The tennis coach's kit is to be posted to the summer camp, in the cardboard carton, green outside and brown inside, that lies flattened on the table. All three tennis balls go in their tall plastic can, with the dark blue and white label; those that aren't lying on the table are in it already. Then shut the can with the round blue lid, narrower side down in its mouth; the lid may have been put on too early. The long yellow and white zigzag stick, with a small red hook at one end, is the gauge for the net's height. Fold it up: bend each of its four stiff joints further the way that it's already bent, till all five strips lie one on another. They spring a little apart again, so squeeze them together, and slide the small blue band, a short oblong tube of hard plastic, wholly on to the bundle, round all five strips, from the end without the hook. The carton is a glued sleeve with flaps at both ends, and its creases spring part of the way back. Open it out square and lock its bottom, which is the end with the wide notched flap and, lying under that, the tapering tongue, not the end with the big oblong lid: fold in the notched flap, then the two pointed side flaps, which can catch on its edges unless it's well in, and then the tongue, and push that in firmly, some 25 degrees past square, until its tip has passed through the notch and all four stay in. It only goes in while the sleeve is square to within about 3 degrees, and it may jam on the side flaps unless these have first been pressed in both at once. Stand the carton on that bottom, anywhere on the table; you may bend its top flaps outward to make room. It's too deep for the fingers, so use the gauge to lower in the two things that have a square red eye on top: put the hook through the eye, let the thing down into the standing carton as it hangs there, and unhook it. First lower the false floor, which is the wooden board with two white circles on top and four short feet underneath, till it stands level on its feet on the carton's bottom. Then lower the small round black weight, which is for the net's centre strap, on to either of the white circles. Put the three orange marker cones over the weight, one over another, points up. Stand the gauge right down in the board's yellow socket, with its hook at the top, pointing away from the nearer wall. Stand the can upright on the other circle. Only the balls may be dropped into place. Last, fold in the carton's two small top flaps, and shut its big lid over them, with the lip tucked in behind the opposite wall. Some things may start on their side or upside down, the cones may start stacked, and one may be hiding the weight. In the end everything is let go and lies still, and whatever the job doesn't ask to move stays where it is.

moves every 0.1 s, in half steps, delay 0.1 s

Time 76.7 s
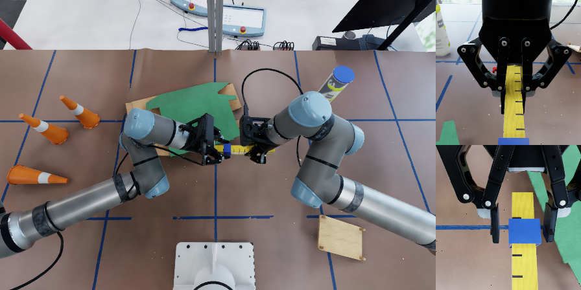C569 R527668307469595500500500600023 L511664308576565500501499400052

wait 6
L484484501
L466470501
L444452500
L426438501
L426438501
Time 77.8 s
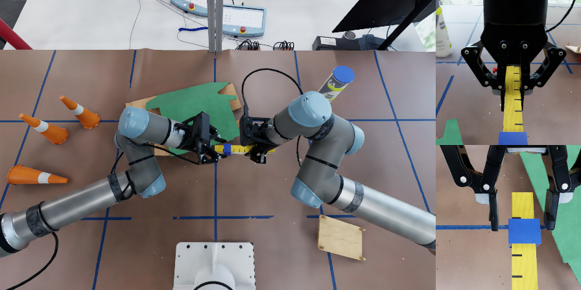C569 R527668307469595500500500600023 L507660308576564500501499400052

L430440501
R499506472500502502490 L427480481487504513500
R498514446500506502490 L424516461473506523500
R498530398500512504490 L405550430452510538500
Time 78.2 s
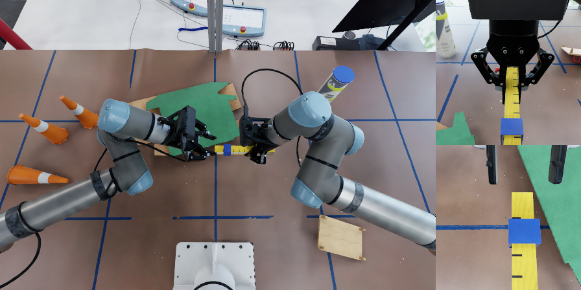C569 R527668307469595500500500600023 L499655308576565499500498400052

R496544360500516506490 L386572407434512549500
R495566336498522508490 L357564378410510558484
R494586322498524510490 L334550355391506563484
R496598350498522508490 L321506342373496562484
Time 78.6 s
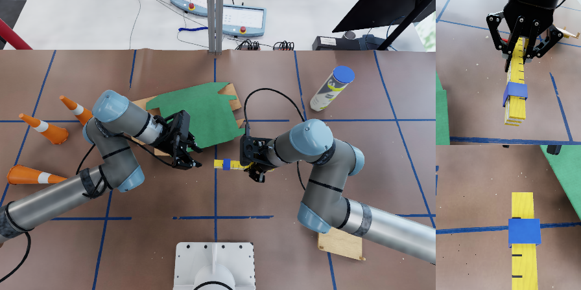C569 R526673292467594502506500600023 L485662298561576477498473404052

R499606382498518508490 L317466334358486560490
R501600424500512504490 L329418347346468555500
R502596456500508502490 L346384362338452551500
R503584478 L382372399344438553500
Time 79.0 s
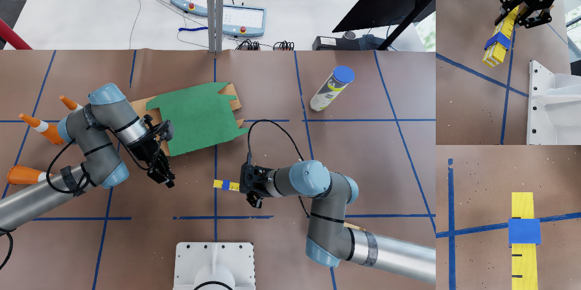C569 R526687276464593504514501599023 L460660275544561434518422441036

R502576490 L413372430350428554500
R502558496 L449388468356424560500
R502542498 L474404493361424566500
R502526500 L495424522361426570500
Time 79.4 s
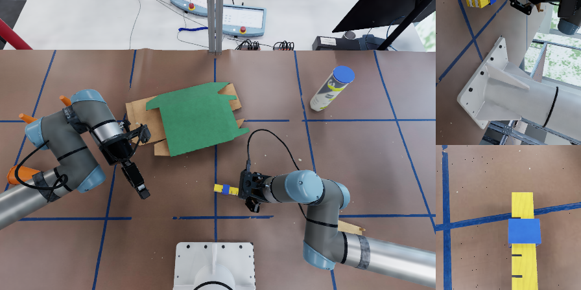C569 R526695275464593505515501599023 L450645266556525421547412506036

R502516500 L510442542361430572500
R500508500500500500522 L521460563359432572500
R500504500500500500522 L529476579359434572500
R500502500500500500522 L525488567392450555500
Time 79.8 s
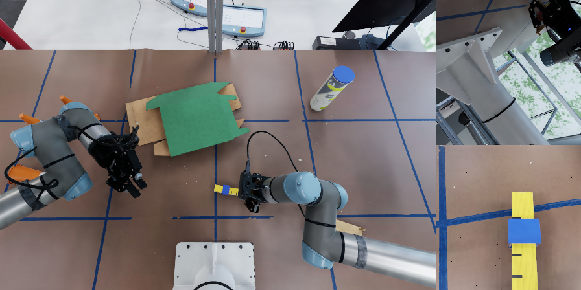C569 R526697275464593505515501599023 L451638271574501433558450564036

R500502500500500500522 L518498549426466537500
R502502500500500500513 L509502530459482520500
L505502514478490511500
L502502506490496504500
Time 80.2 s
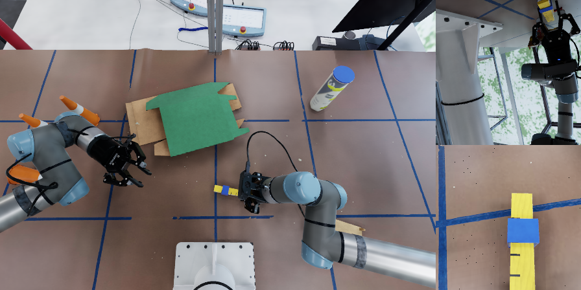C569 R526697274464593505515501599045 L453637277583494444554480582036

L502502502494498502500
hold
hold
hold
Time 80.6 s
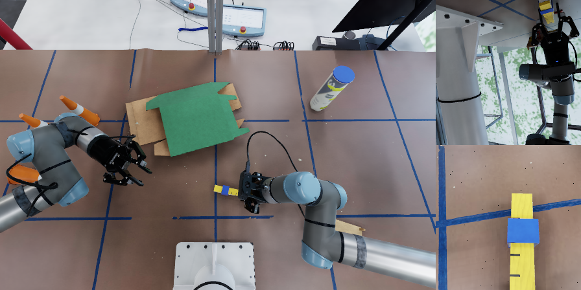C569 R526697274464593505515501599044 L453637278584494446553483583036

hold
hold
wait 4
L507506532467484515500
L517514563431468531500
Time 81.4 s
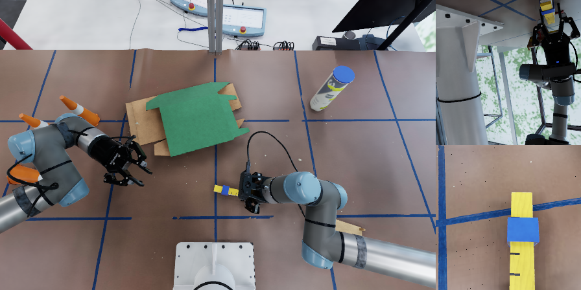C569 R526697274464593505515501599044 L453637278584493446553484584036

L520528599400454542500
L519542625378442547500
L511564654360432546500
L499586674350422546500
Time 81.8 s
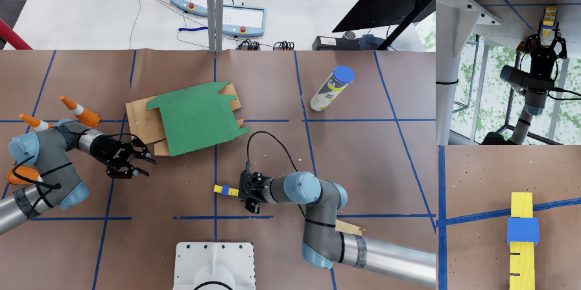C569 R526697274464593505515501599044 L456640288593491464537523590036

L474610691346412539500
L450630698345404535500
L424640691355400526500
L404642682367398520500
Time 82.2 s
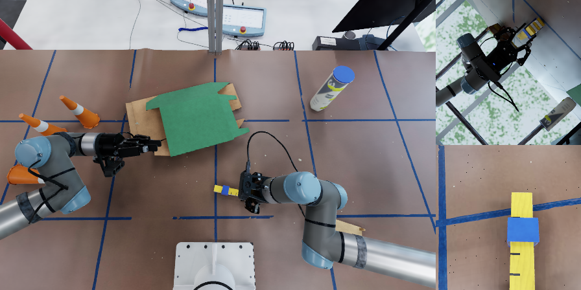C569 R526697274464593505515501599044 L455651310600498503500578562036

L393634661386402513500
L386624641402406508500
L425602607432430505500
L465582580456454502500
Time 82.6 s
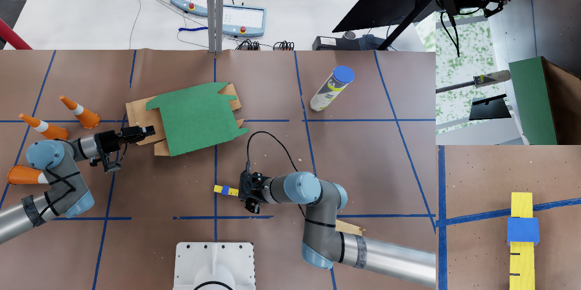C569 R526697274464593505515501599044 L443668330590516540478597511036

L502564558478474501500
L528554545490488500500
L529538531496494500500
L523524519
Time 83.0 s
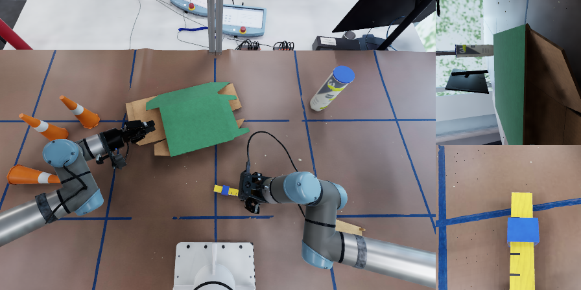C569 R526697274464593505515501599044 L441677338584523550477597494036

L515514511
L506506506
L502502502
hold
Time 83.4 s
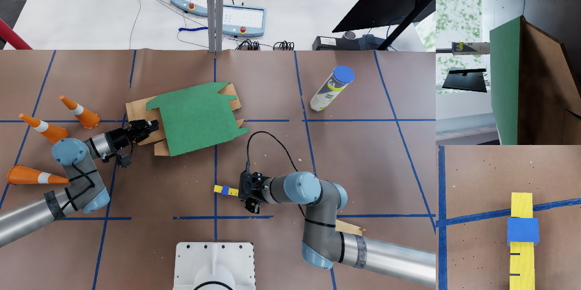C569 R526697274464593505515501599044 L444679340583523551477597494036

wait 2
R500474500 L516504509
R500448500 L531508519
R502414504 L547514528
R506388510502498496500 L557516534
R521356525503492488500 L560518535
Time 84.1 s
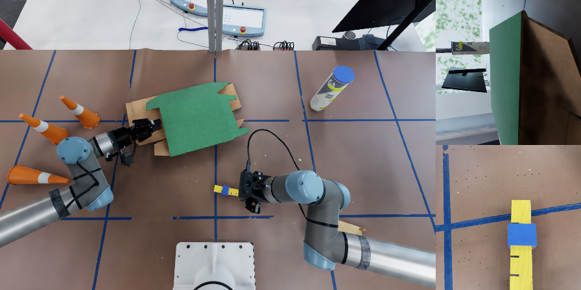C569 R526692275464593505515501599044 L447680342583523551477597494036

R536334539505488480500 L558516536
R553324534493480474460 L543512526
R567320523479476473460 L529508519
R568356491451480476460 L518492511500500498490
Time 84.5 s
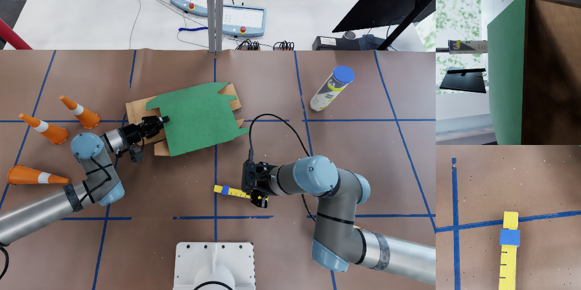C569 R529674278471596504511499599044 L453682346583523551477597494036

R564390461427486481490 L514478507500500496490
R555416438405504486471 L514464505502500494478
R547428424389518489485 L514454505502500494478
R529416431382536493500 L516448507502500494487
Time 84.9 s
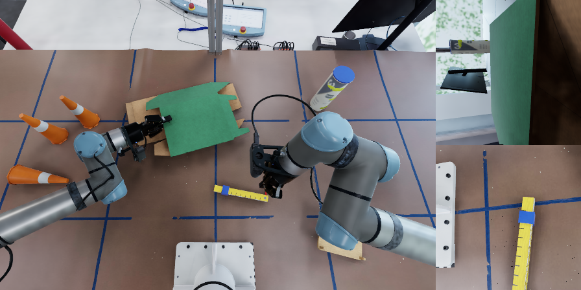C569 R538659275480595476505525597004 L455680347583522551478597494027

R514400443376550497500 L516446507502500496488
R489378478376564505500 L516446509
R469362513378576511500 L516448507
R451360568389586521500 L514460507
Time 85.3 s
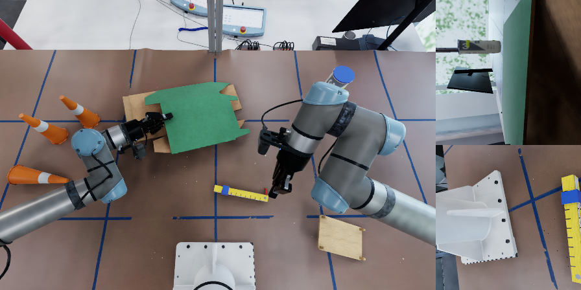C569 R541649267474573436521568570001 L457674347584520551480598494015

R453390576419572519500 L510472506
R447392616427580525500 L506482504
R455414658445582532500 L504488504500500500486
R462428698458590540500 L502492502500500500486
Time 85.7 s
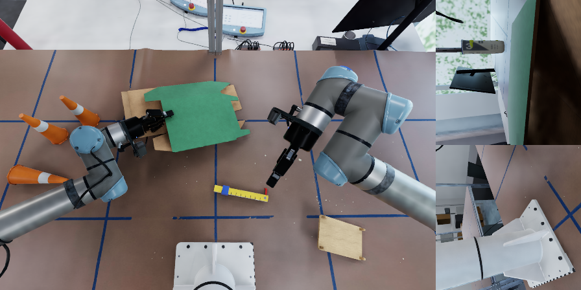C569 R535634274447541426531591528001 L459671348584520551480598494015

R492466725486588549500 L500494502500500500486
R518502739514584555500 L500494502
R547546716552566556500 L500496502
R568578689582550555500 L500496502
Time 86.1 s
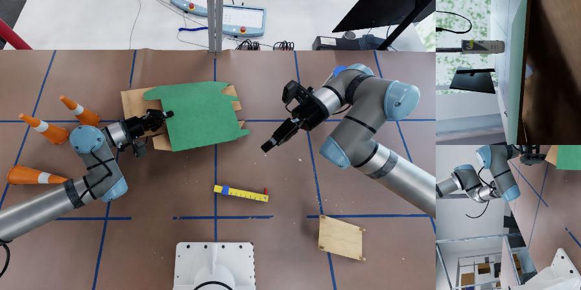C569 R532628299418521446518598510001 L459671348584520551480598494004

R578598645608530549500 L500496502
R583606609626514543500 L500496502
R579608575638500538500 L500496502
R574604553644492534500 L500496502
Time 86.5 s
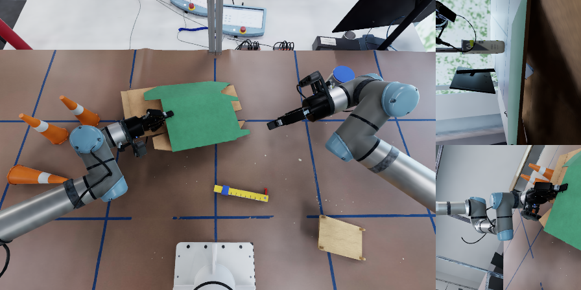C569 R540638318407518468501588547001 L459671348584520551480598494004

R568598535645484532500 L500496502
R563592523645480530500
R555582514635478526500
R546572508623476525500
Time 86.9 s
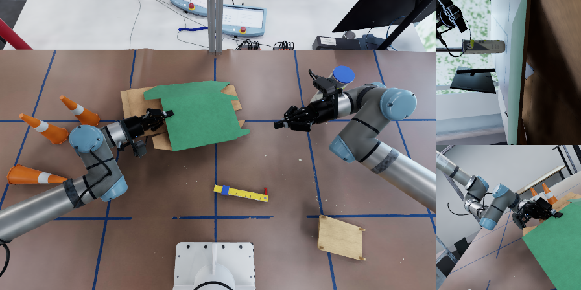C569 R549650323406522476488545588001 L459670348584520551480598494004

R532550503589482516500
R520534501559488512500
R512520499532494507500
R506510500516496503500
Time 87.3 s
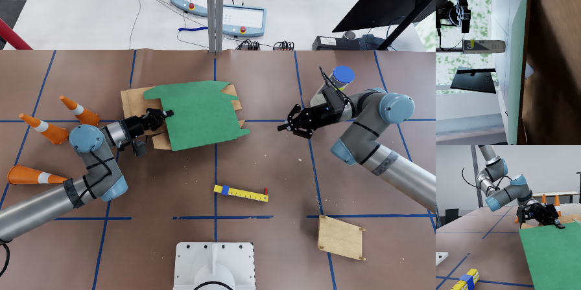C569 R553656324406524478478505597001 L459670348584520551480598494004

R504506500506498502500
R502504498
hold
hold
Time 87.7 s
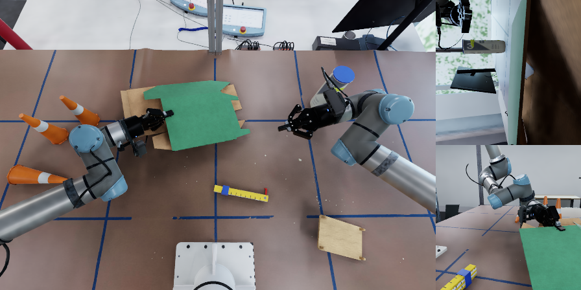C569 R554657324406524478477500597001 L459670348584520551480598494004

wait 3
L500478500
L500454498496500498497
L497418486470500489497
L491390474445498482497
L486384455419496473497
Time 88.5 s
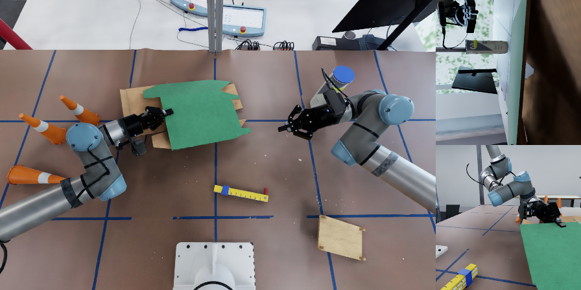C569 R554658324406524478477500597001 L459665347584521550482598490004

L479384437402496466497
L475396423392494463497
L472406411386494459497
L470416403384494459497
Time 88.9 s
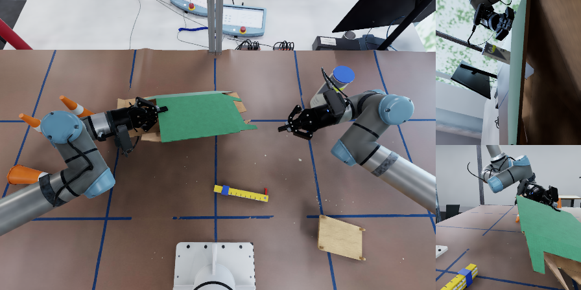C569 R554658324406524478477500597001 L457652341587527542495589454004

L469424395382494457497
L467448387382496457497
L465468381384496457497
L472506405404496464497
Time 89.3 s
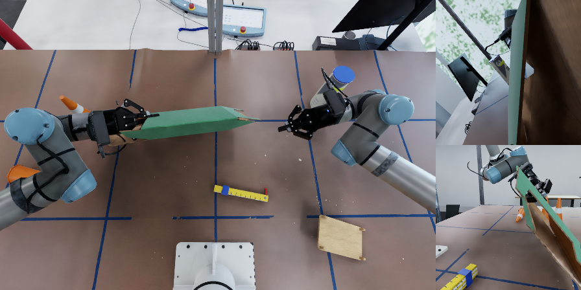C569 R554658324406524478477500597001 L454643328591528530510556418004

L479538431425498471497
L488556456451498482497
L493566476472500489497
L495556486494500496497
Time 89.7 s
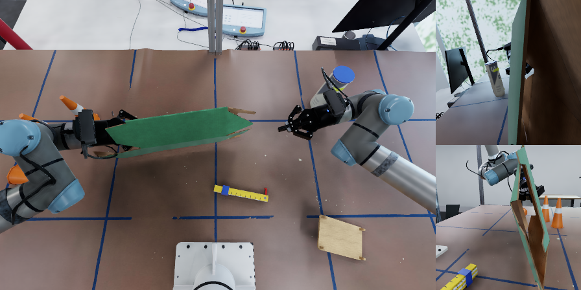C569 R554658324406524478477500597001 L451646319594525522516524404004

L498544492512500501497
L498532496524500503497
L498526500532500507497
L498524502536500506497
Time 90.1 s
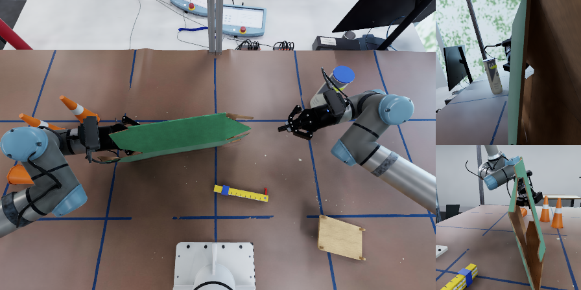C569 R554658324406524478477500597001 L451651318594524523516527405004

L498524504538500508497
L496528506540500508497
L496530508540500508497
L494534508540500508497
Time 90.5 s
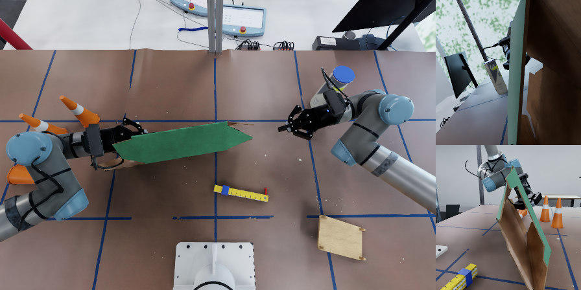C569 R554658324406524478477500597001 L451653319594522526516541410004

L494538508540500508497
R480514497 L494540510540500508497
R460528492 L494544510538500508497
R431550485 L494544508536500508497
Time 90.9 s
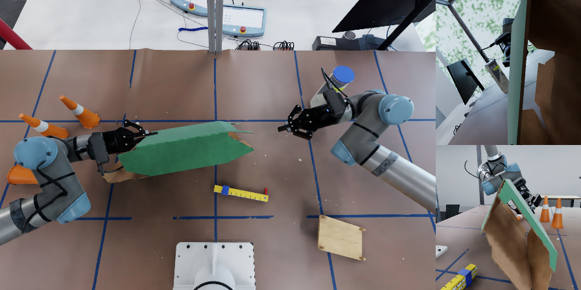C569 R553658324406524478477500597001 L451657320593520530514556419004

R409566478 L494544508534500509497
R407568476 L496534504524500505497
R411566476 L496524502516500503497
R435548483 L498516500508500502497
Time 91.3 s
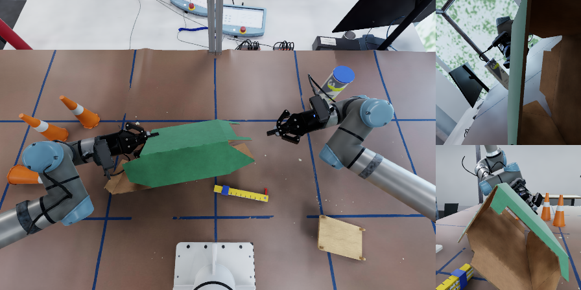C569 R544664322406524478477500597001 L451661321593518533513568427004

R457532488 L498510500
R476518491 L498506500
R488510495 L498504500
R494506496 L498504498
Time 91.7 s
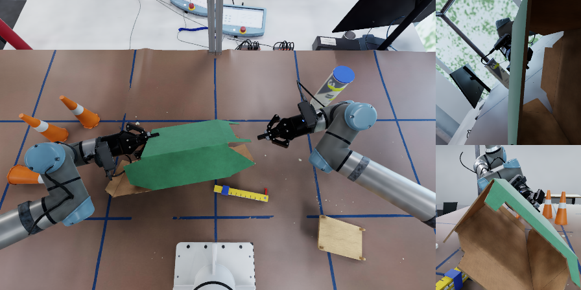C569 R538669321406524478477500597001 L451662322593517534513569429004

R498504496 L498504498
R498504498 L498504498
R498504498
hold
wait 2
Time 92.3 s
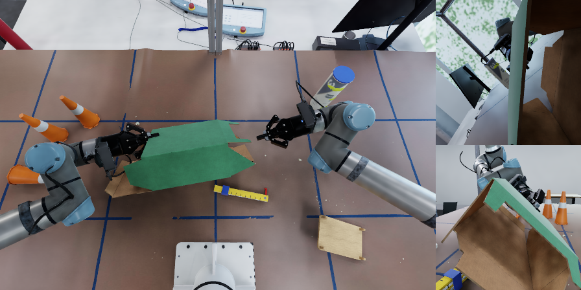C569 R537669320406524478477500597001 L450663321593518534512569429004

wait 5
L500500500
L500504500
hold
hold
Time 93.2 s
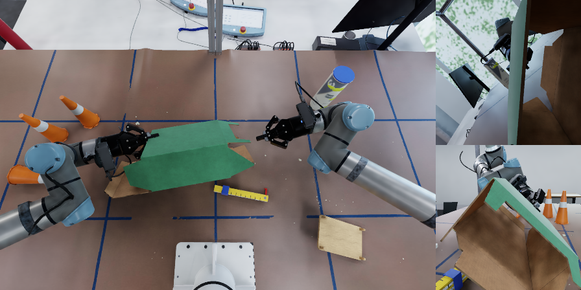C569 R537669320406524478477500597001 L450663321593518533512569429004

hold
hold
hold
hold
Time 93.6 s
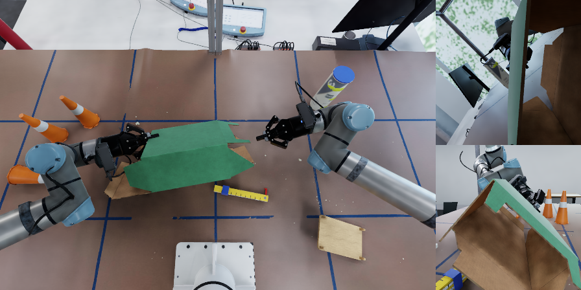C569 R537669320406524478477500597001 L450664321593518534512569429004

hold
R500490500486502497500
R498482500472504493500
R496468498445508488500
R492458500425512483500
R490448498409514480500
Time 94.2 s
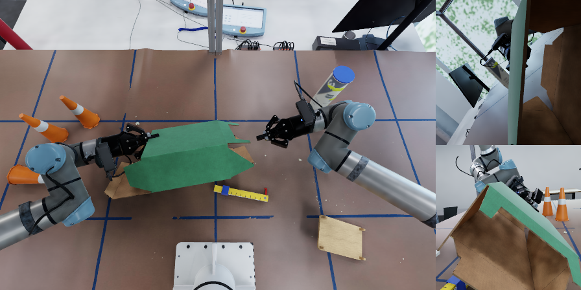C569 R537668320406524476479512597001 L450664321593518534512569429004

R488440499397516478500
R486436499391516477500
R486434499387518477500
R486434501385518477500
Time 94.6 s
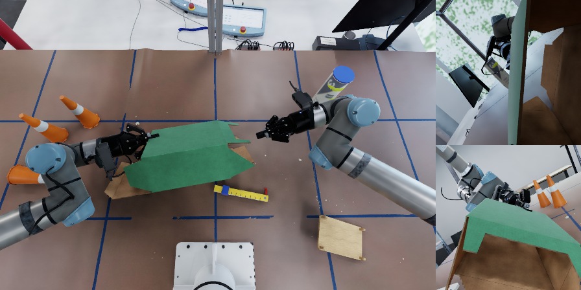C569 R536661320406522473487551585001 L450664321593518534512569429004

R486434501385518475500
R482432499385516475500
R480430497385516475500
R464430492393516479500
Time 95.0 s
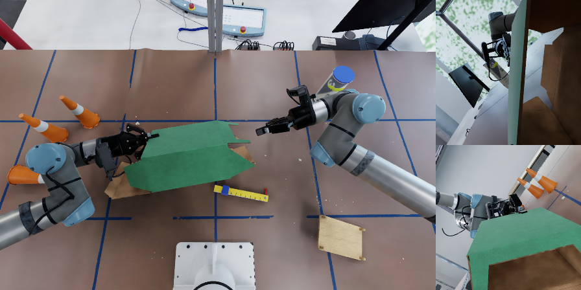C569 R534653320406517471500586552001 L450664321593518534512569429004

R451428486403514480500
R435440477429510485500
R422452465454506490500
R436488451474504495500
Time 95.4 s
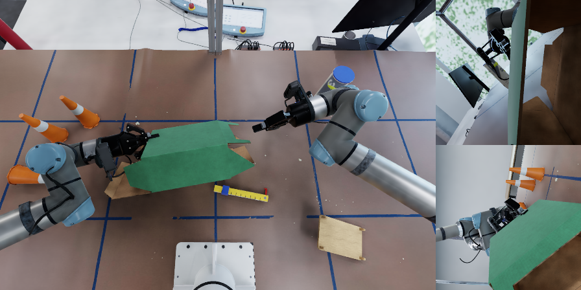C569 R529645318405513470510599514001 L450664321593518533512569429004

R455518442486502499500
R469542433494502498500
R475558429
R469562429
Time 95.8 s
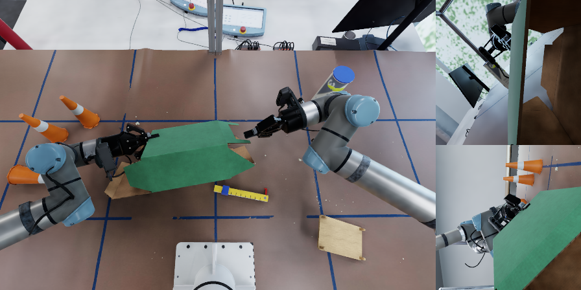C569 R522646311405512470511599505001 L450664321593518533512569429004

R459560430
R445552436
R433544443
R430534453
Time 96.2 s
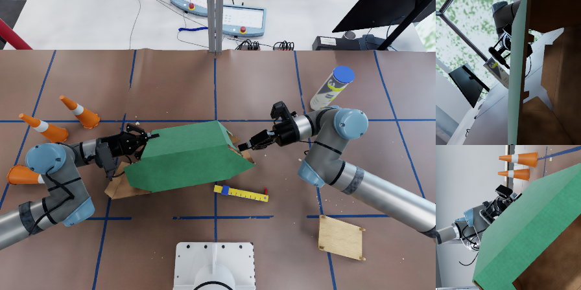C569 R518653304405513471512599505001 L450664321593518533512569429004

R432526463
R449518474
R465512483
R484506495512496503500
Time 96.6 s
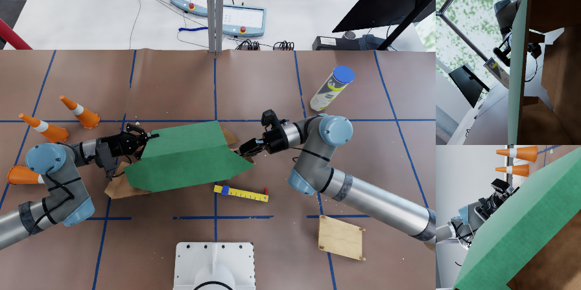C569 R510656299405513471512599505001 L450663321593518533512569429004

R496504502526494507500
R506502510551490514500
R515500515571488519500
R521498523587486522500
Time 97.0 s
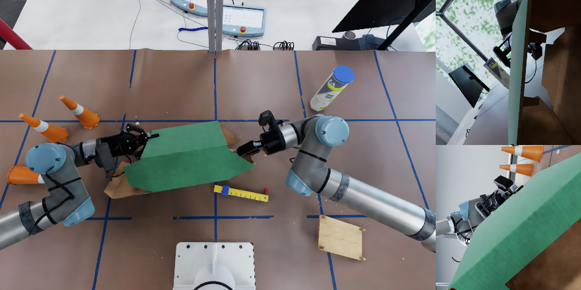C569 R509656299406513470509598515001 L450663321593518533512569429004

R525498527599484526500
R527498529605484528500
R527498529609482527500
R529500531611482527500
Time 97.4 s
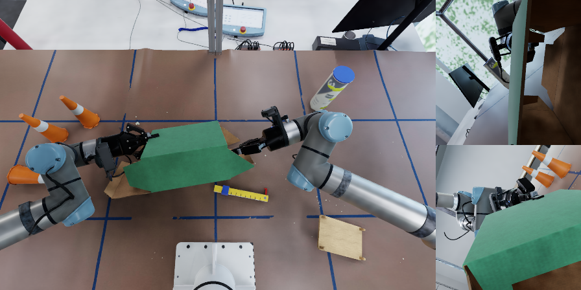C569 R512656302406515469497585552001 L450663321593518533512569429004

R529500533611482527500
R523502525585486520500
R517502517557490514500
R511502512532494509500
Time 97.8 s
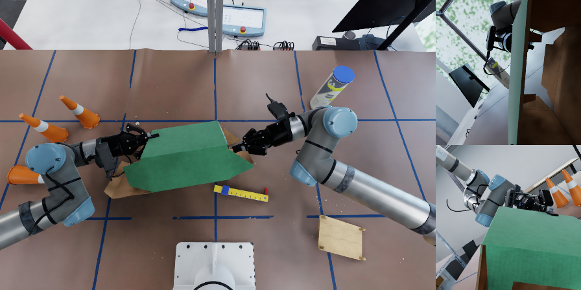C569 R515656305406518470483551584001 L450663321593518533512569429004

R506502506516498503500
R504502504508500502500
hold
hold
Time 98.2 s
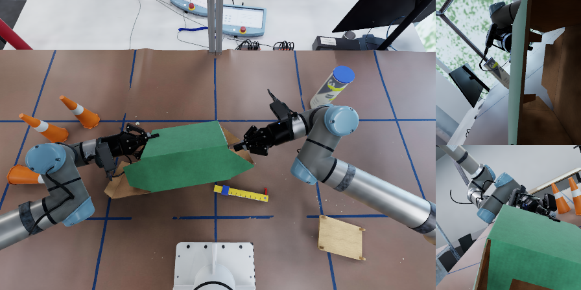C569 R515656306406519470481545587001 L450663321593518534512569429004

hold
hold
hold
R507502512526494507500
R511502522553490514500
